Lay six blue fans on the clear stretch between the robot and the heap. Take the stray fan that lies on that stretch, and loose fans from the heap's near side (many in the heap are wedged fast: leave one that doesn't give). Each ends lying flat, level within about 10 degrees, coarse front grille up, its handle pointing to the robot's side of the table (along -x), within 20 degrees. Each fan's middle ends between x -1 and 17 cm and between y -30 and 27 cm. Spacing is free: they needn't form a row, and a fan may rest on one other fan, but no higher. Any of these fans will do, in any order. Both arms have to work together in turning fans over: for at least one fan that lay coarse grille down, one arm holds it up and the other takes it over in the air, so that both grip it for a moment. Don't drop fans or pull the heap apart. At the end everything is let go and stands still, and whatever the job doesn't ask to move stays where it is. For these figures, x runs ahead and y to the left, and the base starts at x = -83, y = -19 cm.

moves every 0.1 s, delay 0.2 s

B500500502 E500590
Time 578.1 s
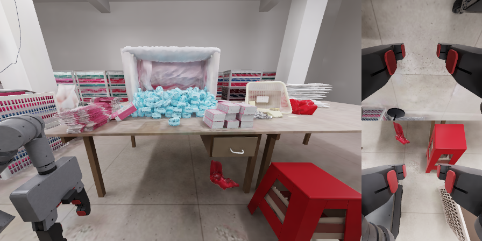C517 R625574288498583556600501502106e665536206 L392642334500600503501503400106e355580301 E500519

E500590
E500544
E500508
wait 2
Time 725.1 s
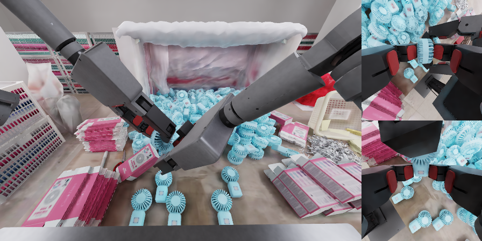C535 R490590325457581539556490582022e606507294 L483573329551586508571464439015e378521300 E500535

hold
L500500500500500500540
L500500500500500500540
L500500500500500500540
L500499500500500500540
L500500500500500500540
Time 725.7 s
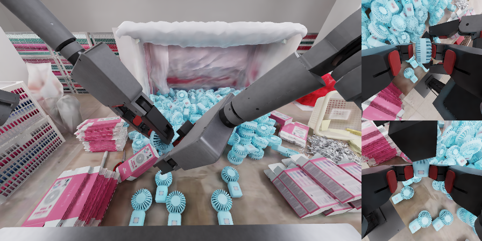C535 R490590325457581540557490582022e606507294 L483573329551586508571464439056e378521300 E500535

L500500500500500500522
L500500500500500500508
hold
hold
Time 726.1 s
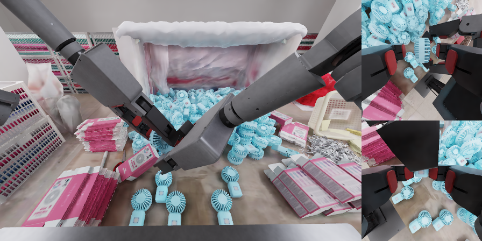C535 R490590325457581540557490582022e606507294 L483574329550586508571464439106e377521299 E500535

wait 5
L490484499504503497500e488499495
L471454495510507493500e466498486
L466450494511507492500e464498483
L482475497506503496500e480500491
L496495499
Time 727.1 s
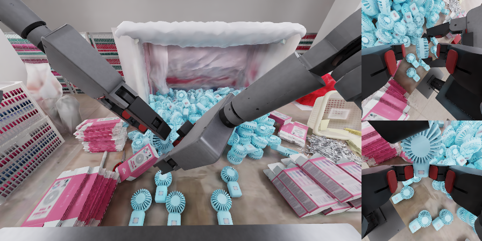C535 R490590325457581540556490582022e605507294 L476562328556582512565465432106e371520297 E500535

hold
hold
hold
hold
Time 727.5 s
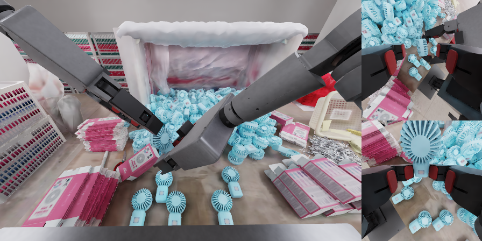C535 R490590325457581540557490582022e606508294 L472559327558580514563467430106e367520295 E500535

R512507504497504499490e502502501
R543525510488515495490e509506504
R582544507476527491490e517512508
R612557489466535488490e527519510
R623555461460538485490e531523510
R620541435457537483490e531525509
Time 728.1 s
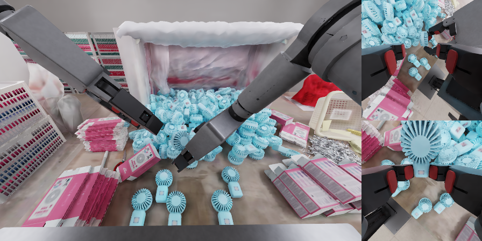C535 R514602327474592528577503564022e611511296 L472559327558580514563467430106e367520295 E500535

R604519419457532484490e531525506
R581499419461525487490e529523503
R556489434470518491490e523518501
R530488460481510495490e514511500
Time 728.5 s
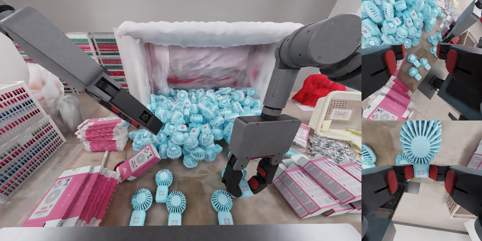C535 R562616299499596473599505514022e623521300 L472559327558580514563467430106e367520295 E500535

R512495485493503498490e504504500
R503499497
R500500500
hold
